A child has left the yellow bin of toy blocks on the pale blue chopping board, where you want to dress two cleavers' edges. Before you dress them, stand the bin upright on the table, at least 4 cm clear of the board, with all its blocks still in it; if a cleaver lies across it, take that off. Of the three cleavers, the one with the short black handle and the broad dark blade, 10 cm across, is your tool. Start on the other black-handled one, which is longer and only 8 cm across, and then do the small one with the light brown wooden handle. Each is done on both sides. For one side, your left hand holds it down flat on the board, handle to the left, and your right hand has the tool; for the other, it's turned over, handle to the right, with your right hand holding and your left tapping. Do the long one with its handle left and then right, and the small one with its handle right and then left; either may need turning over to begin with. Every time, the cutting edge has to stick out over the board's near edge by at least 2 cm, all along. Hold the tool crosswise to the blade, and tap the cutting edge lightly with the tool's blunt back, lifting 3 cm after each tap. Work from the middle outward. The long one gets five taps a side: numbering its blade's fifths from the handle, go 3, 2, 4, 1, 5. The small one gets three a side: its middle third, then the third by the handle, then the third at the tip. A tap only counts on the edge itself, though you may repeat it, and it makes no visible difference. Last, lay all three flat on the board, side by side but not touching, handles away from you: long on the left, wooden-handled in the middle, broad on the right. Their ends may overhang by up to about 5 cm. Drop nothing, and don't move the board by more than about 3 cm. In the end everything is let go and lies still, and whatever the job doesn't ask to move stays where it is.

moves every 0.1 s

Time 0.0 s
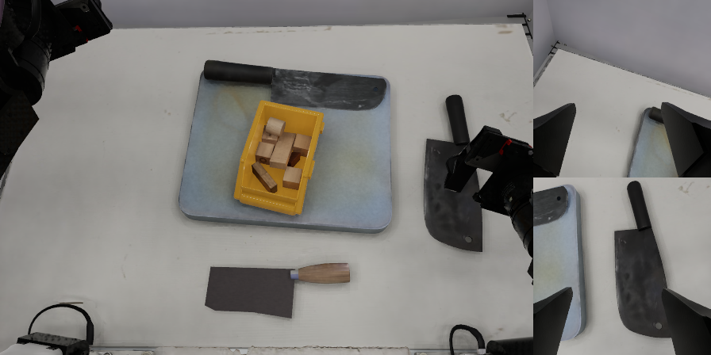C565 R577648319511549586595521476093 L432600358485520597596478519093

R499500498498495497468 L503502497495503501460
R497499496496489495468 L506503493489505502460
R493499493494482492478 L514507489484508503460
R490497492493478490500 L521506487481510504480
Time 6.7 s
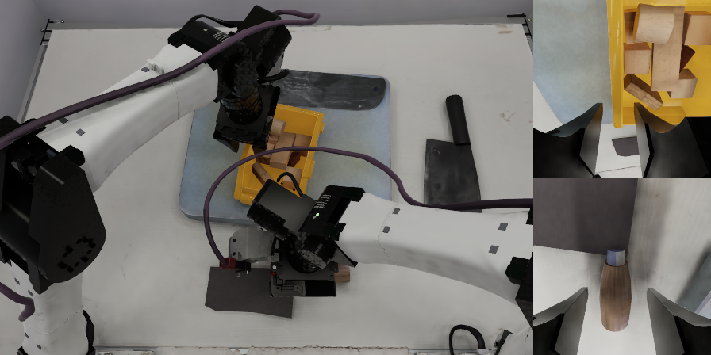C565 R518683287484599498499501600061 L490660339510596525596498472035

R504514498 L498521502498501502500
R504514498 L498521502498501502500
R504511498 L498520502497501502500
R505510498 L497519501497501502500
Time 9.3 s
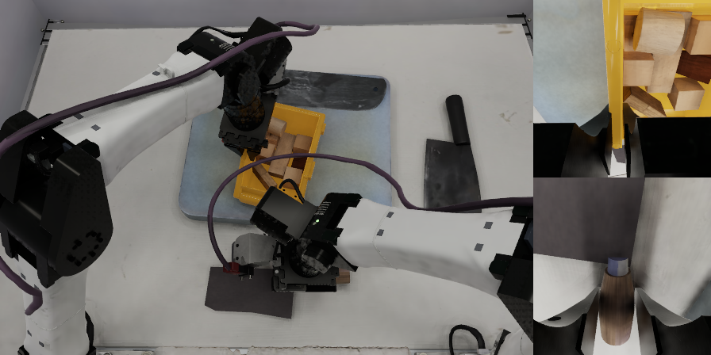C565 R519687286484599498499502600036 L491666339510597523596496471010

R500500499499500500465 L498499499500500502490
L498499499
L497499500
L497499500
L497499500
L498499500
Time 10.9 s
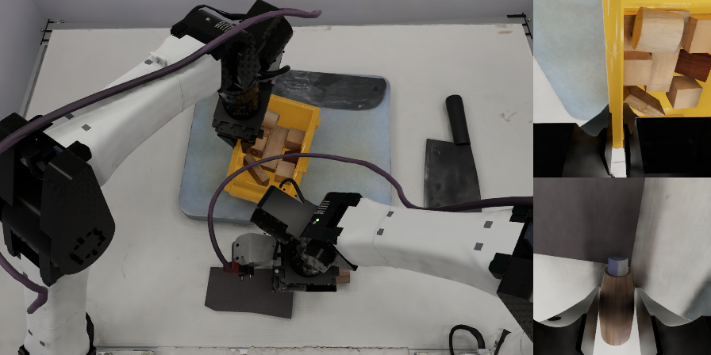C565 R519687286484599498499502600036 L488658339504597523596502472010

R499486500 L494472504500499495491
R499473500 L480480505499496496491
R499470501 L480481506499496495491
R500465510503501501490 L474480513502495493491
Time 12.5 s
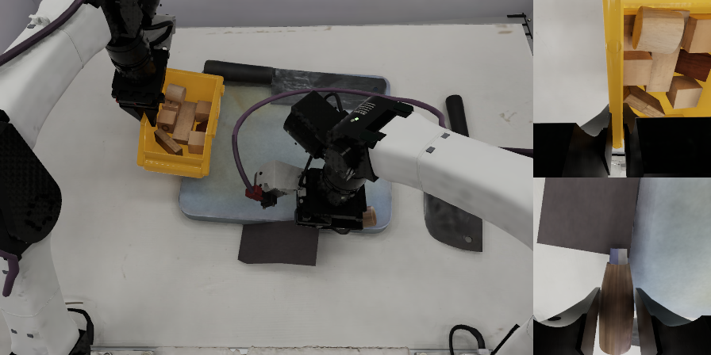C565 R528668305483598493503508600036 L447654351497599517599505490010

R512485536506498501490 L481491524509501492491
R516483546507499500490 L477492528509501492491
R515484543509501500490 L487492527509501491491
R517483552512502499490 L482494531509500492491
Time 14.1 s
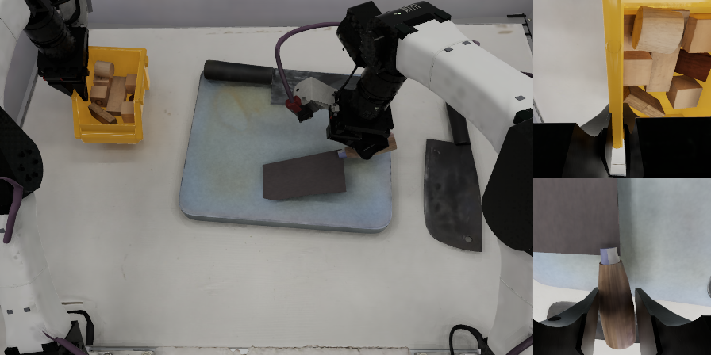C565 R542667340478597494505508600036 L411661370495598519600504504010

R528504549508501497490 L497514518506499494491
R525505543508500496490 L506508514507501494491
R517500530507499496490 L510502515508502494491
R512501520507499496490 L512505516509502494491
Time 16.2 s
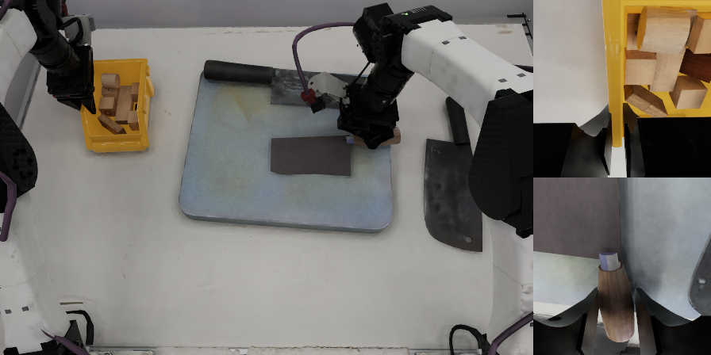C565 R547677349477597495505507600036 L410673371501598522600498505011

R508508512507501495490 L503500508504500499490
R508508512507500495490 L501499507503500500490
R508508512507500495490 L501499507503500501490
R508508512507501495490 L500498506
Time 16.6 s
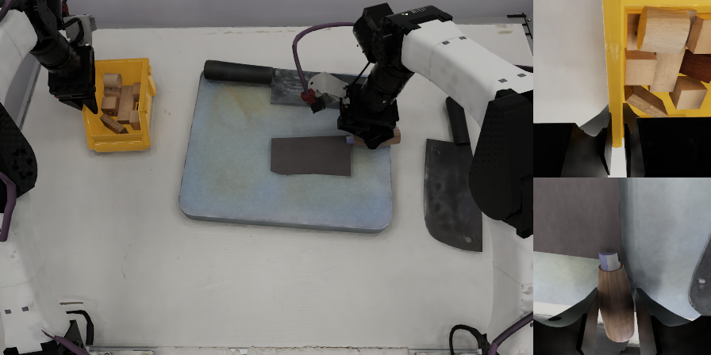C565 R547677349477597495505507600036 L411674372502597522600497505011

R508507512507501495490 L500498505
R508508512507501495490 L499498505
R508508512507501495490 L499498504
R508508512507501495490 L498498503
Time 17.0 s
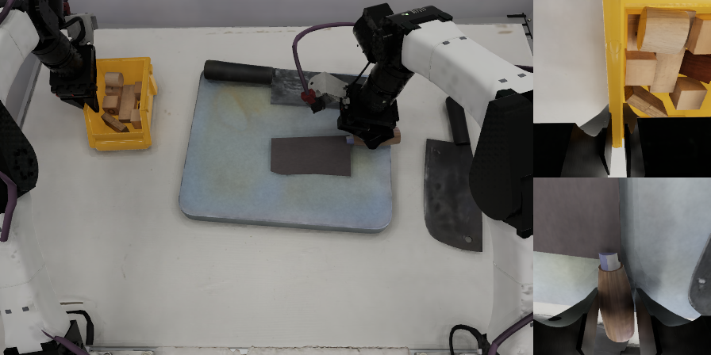C565 R547677349476597495505507600036 L411674373502597524600497504011

R508508512507501495490 L498499502
R508508512506501495490 L497499501
R508508512506501495490 L497499500
R508508512507501495490 L497499499
R508507512507500495490 L497499499
R508508512506501495490 L497499499
R508508512506501495490 L497499499
R508507512506501495490 L497499499
R508507512506501495490 L497499499
R508508512506501495522 L497499499500499501521
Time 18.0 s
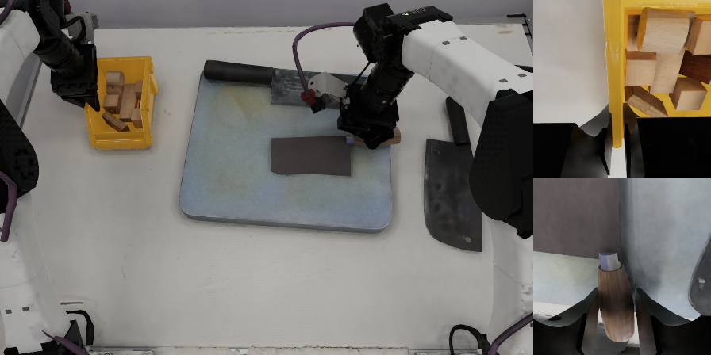C565 R547677349476597495505506600035 L411673373502597525600497504011

R508507512506501495522 L497499499500499501521
R508507512506501495522 L498499499500499500519
R508504508505500495500 L504498494498500497500
R507503506504500496500 L506499491496500495500
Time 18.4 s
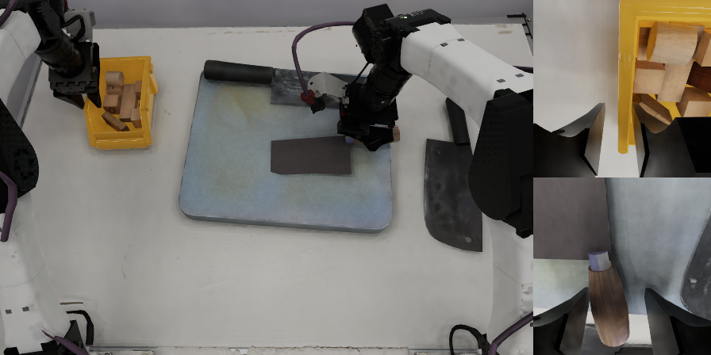C565 R548679352478598499506502600056 L409674375497596528600502505030

R505502502502500497500 L507499491496501495500
R504502501 L506499491496500496500
R504491499 L506487494497501496500
R505480498 L504476497
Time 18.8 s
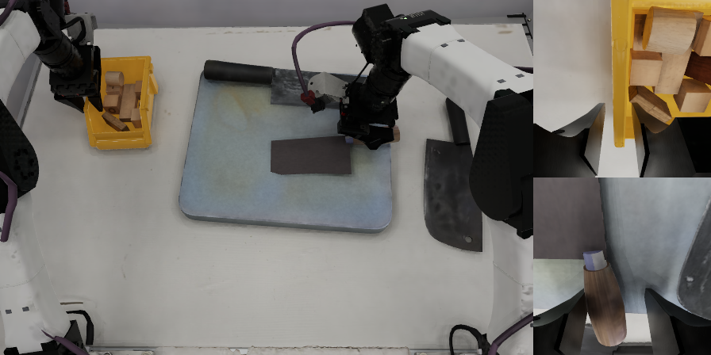C565 R548679353479598501506501600057 L410673373500597524600499505031

R506463498 L502459500
R507447498 L502451501
R505445500500506500500 L505462497500495497528
R505454498499512500500 L508480494498489494528
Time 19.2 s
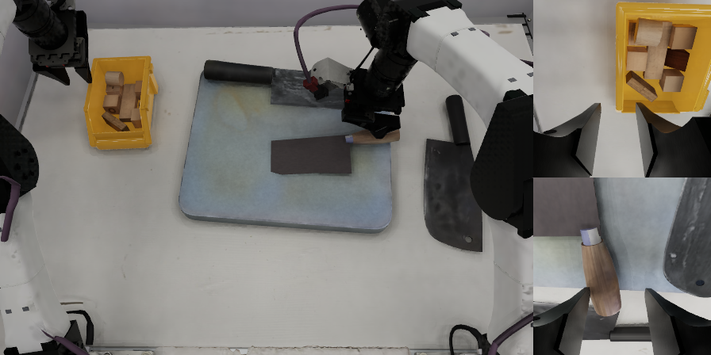C565 R550670355481598503508498600057 L411655376500595532600498506048

R509466493496518499500 L518501491495483490520
R513472491495523499500 L526500495497479489500
R517475493495526499500 L536496503501477488500
R520480494495528499500 L546494508502477488500
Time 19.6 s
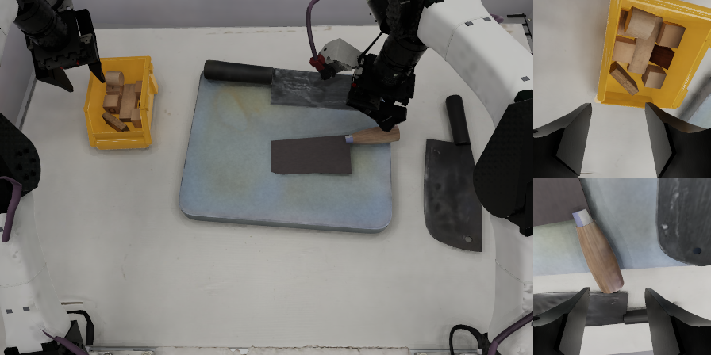C565 R553665355484599504526500596057 L416655374503596528596490525059

R515483494496522499500 L539494507503483490500
R515485495496520499500 L540493509503484491500
R514485495497519500500 L539492510504483491500
R513485497498518500500 L536491512505483492500
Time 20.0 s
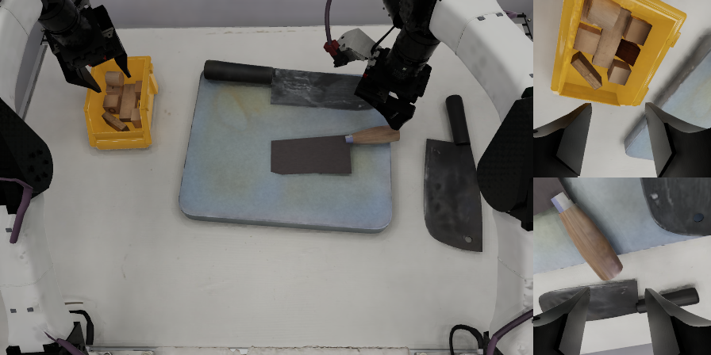C565 R558664354487599504544503590057 L428655375506596528590482540059

R518485498498519500500 L542492513505484491500
R519486499498519500500 L546492514505484491500
R519486499498519500500 L546493514505484491500
R520488498498519500500 L547495515505483491500
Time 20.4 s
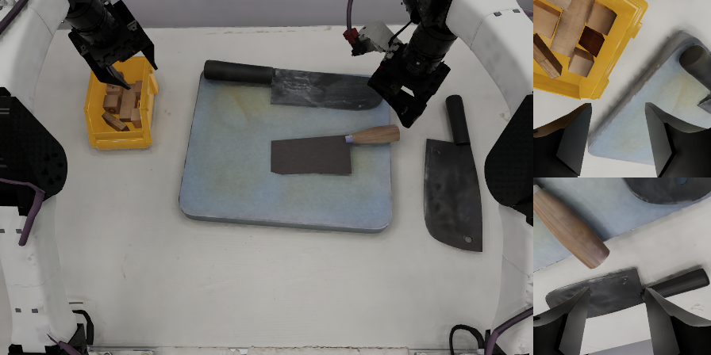C565 R565664355489599504559503581057 L441654377509595531582475552059

R520488498498519499500 L548496516505483490500
R519489499498519499500 L547498516505483490500
R520490500498519499500 L547501516504483490500
R521490499498520500500 L548503516503482490500
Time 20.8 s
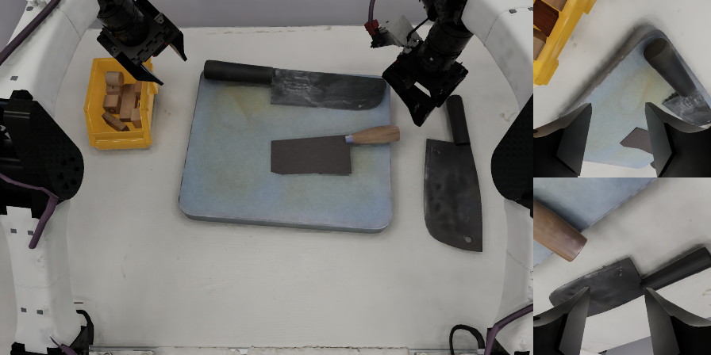C565 R571665356491600504572503569057 L455653379512593534571467563059

R521490498498519500500 L546505517502483490500
R521491498499520500500 L547508518502482490500
R521491500499520499500 L547511520502482489500
R518492500499519499500 L543515519501483490500
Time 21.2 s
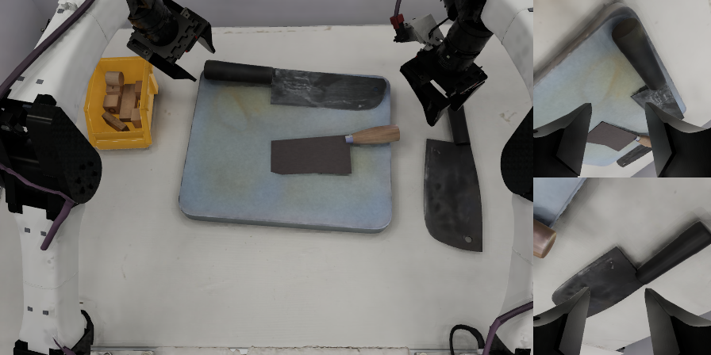C565 R578667356494600504583503555057 L469652380516592537557461573059

R519494501499520499500 L544517520500482489500
R521496500498522499500 L546517522501481488500
R517493500499518500500 L537515520501484490500
R517494500499520499500 L535516518500483489500
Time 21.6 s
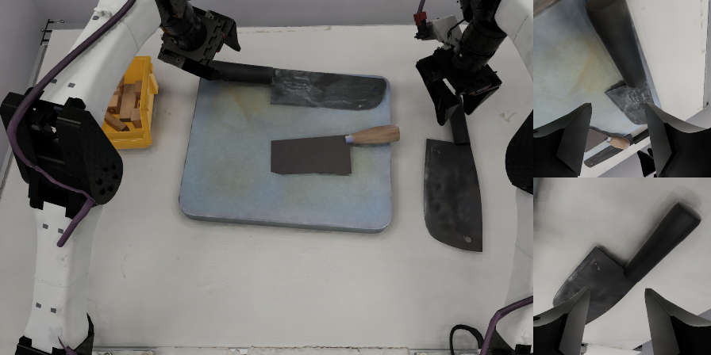C565 R585670357496600502592503539057 L480655382519591537541458581059

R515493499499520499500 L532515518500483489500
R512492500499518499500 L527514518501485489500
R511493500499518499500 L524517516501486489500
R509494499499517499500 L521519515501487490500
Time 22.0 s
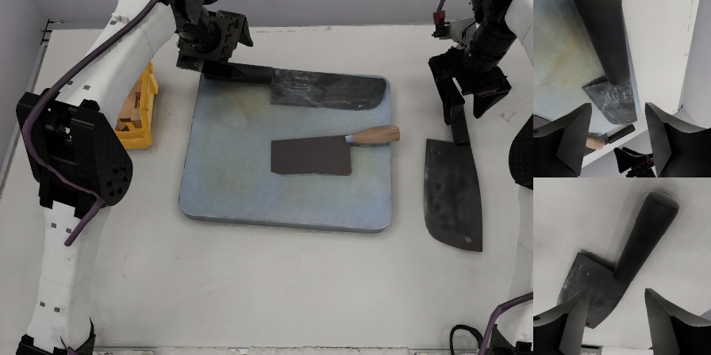C565 R589672357498600502597502523057 L487658385521589540525456586059

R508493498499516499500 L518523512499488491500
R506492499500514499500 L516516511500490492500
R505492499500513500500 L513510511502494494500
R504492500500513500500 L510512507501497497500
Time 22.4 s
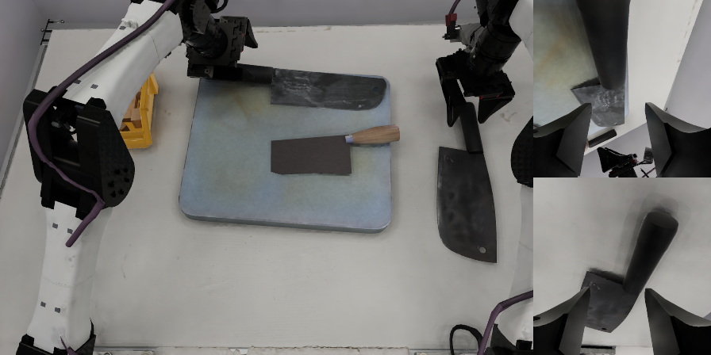C565 R591674357499600500599501511057 L489660387523588541513456589059

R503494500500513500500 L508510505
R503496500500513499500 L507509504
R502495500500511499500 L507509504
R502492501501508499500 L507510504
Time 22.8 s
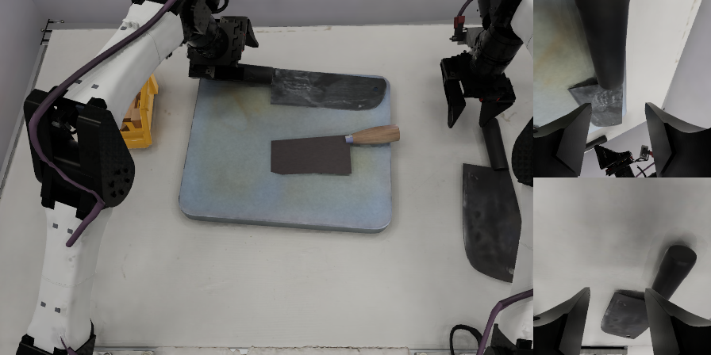C565 R592676357500600499600500502057 L490660387524588541512455589059

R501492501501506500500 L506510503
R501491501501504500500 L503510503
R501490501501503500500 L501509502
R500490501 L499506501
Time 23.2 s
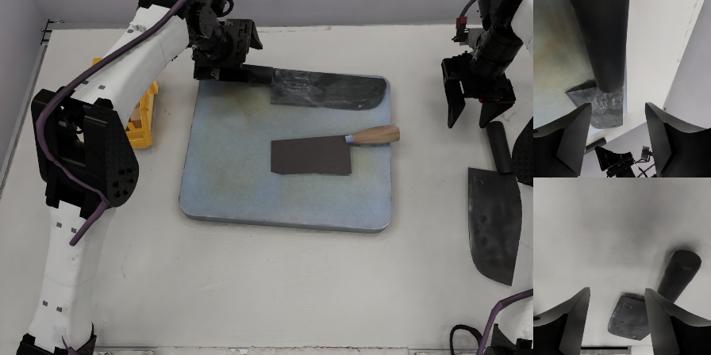C565 R592676357500600499600500499057 L491663387524588541513455588059

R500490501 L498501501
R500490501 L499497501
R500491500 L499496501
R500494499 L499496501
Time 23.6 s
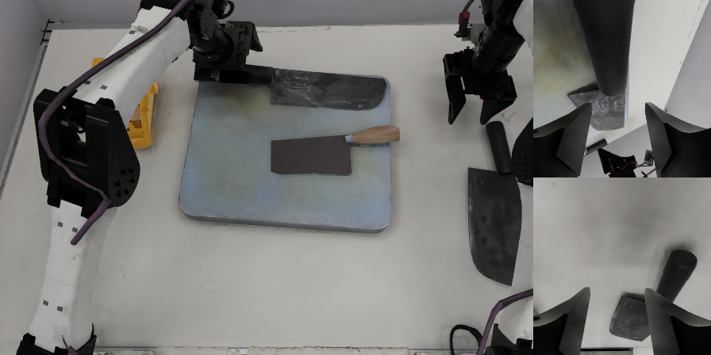C565 R592675358501600501600499498057 L491664387524588541513455589059

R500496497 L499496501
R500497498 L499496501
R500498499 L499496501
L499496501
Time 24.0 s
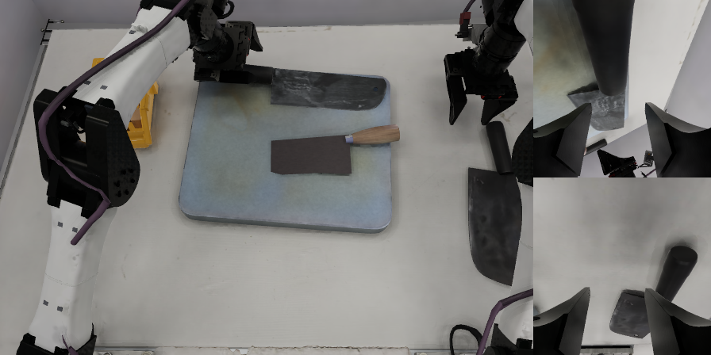C565 R592674357500600500600500497057 L491664388524588541513455589059

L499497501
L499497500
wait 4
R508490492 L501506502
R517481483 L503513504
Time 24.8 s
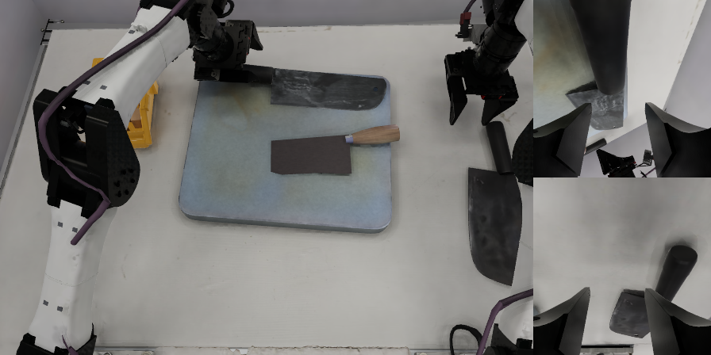C565 R593674356500600499600500497057 L491663388524588541513455588059

R516481483 L503513504
R523481479 L503517506501501500500
R525485478503498500500 L504521506
R525492473501497501500 L504523506
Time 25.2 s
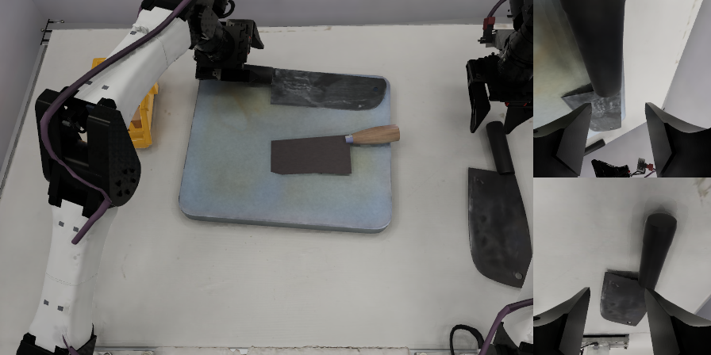C565 R599670350500600497600500494057 L492664389525587543512453588059

R525499479503497501500 L503525504
R521504487504497500500 L503525502
R515508490504496500500 L502523501
R511507494504495500500 L502521500
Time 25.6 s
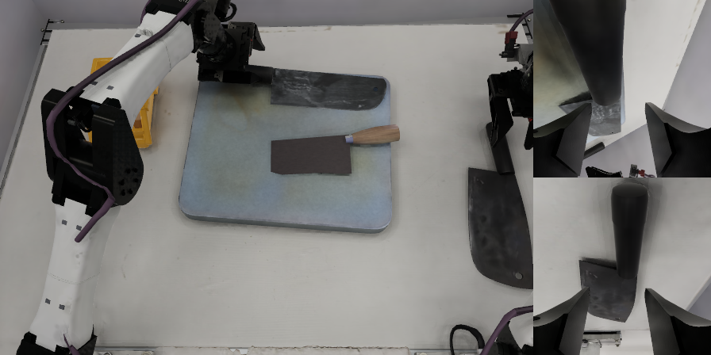C565 R607671342500600496600500493057 L492666390525587543512453587059

R509505496504496500500 L502520500
R508502497504496500500 L502520499
R507500498504497500500 L502521499
R504499498504497501500 L501520498
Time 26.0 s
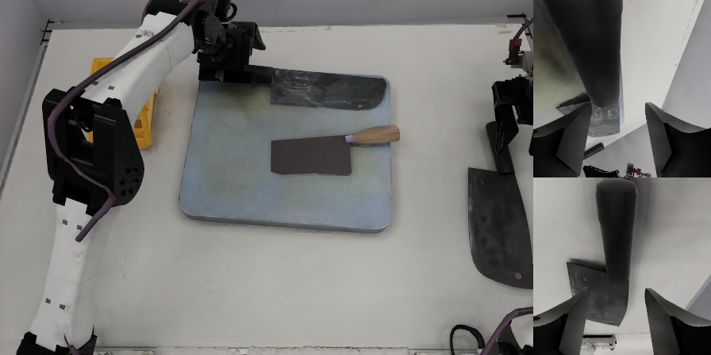C565 R610674340500600497600500494057 L493667391525586544512452587059

R501498500504497501500 L502523498
R499497500503497501500 L502525499
R498497501503497500500 L502524499
R498496500502498500500 L502525498
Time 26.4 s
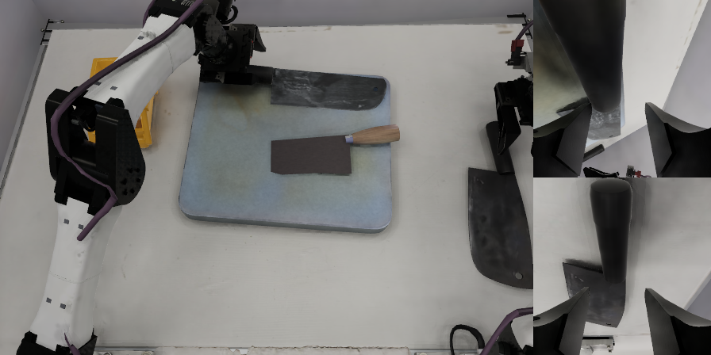C565 R611674340500600498600500495057 L493669391525586544512452587059

R498496500502498500500 L502523498
R498496500502498501500 L502520498
R498498500 L501520497
R498500501 L501520497
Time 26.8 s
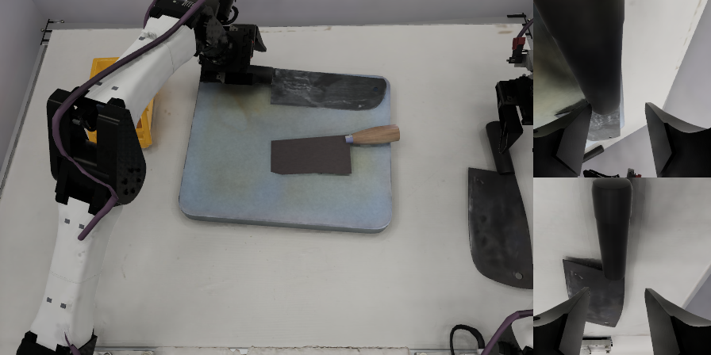C565 R611672340501600500600499497057 L493669392525586544512452587059

R498502501 L501521496497501501500
R498502500 L501520496497501501500
R498502500 L501519496
R499502500 L501513497
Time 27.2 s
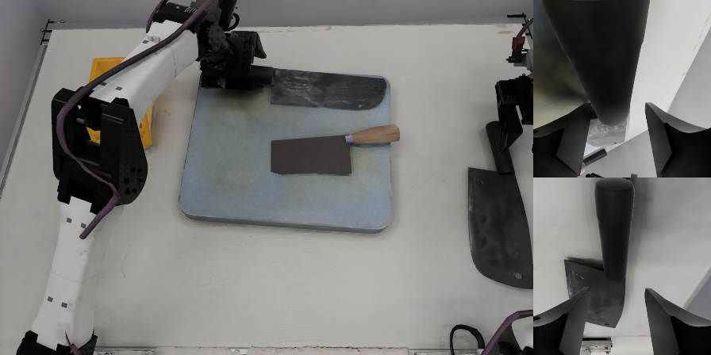C565 R611672340500600500600500497057 L493673391525587543512454588059

R499502500 L501505499
L501498500
L501497499
L501498499
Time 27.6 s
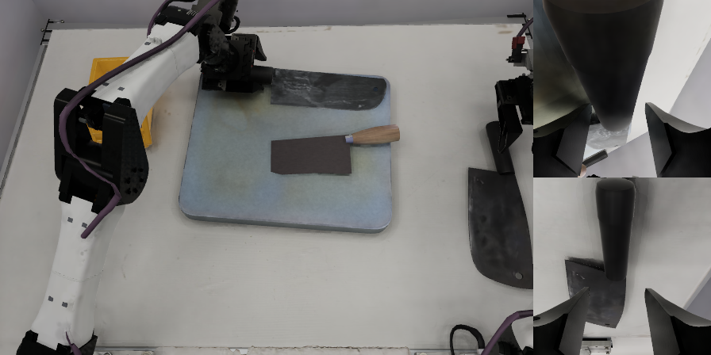C565 R610672340500600500600500497057 L493675391525587542512454588059

L501498499
L501498499
L501498499
L500498499
L500498499
L500498499
L500498499
R499510500 L501500498500500500488
R499519500 L501502498500500500488
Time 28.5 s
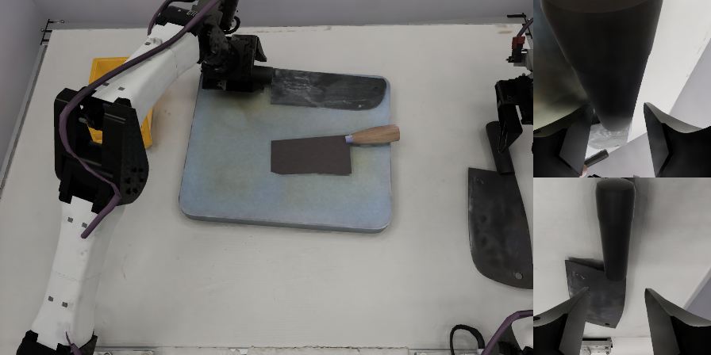C565 R610672340500600500600500497057 L493675391525587542513454588056

R498527500 L501502499500500500491
R498530499
R499525501
R500521502 L499500500500499500460
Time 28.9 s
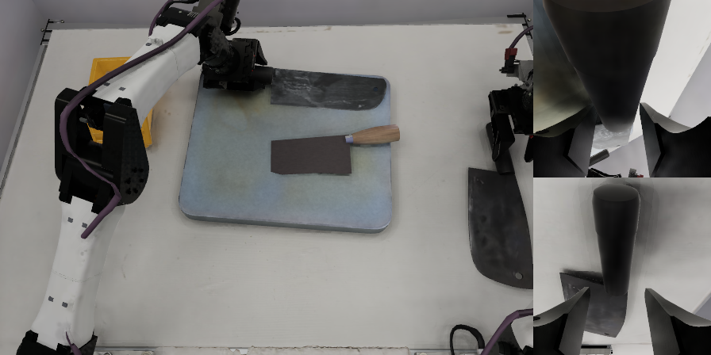C565 R610679339499600499600501497057 L493675391525587542513454588047

R501518503 L499500500500499500460
R501517501 L499500499500499500463
R500515500 L499499499500499500462
R500515499 L499499499500499500462
